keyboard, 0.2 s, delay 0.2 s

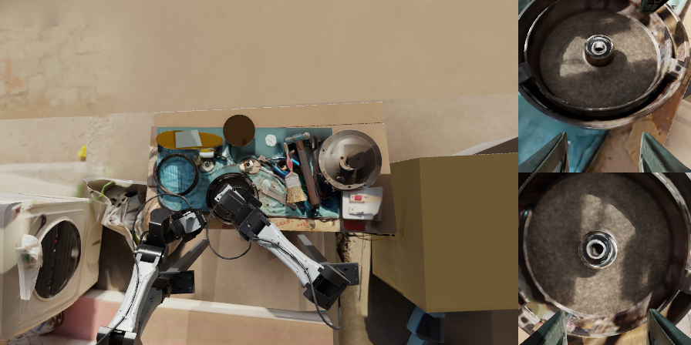R -62 1156 -57, -21 96 17, 63 0 78, 50. L -194 1169 -98, 67 66 35, 49 -3 -87, 46. Camera 1259, 0 100 5, 100 0 0

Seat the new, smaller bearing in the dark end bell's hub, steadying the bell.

R> x1 L> f1 x1
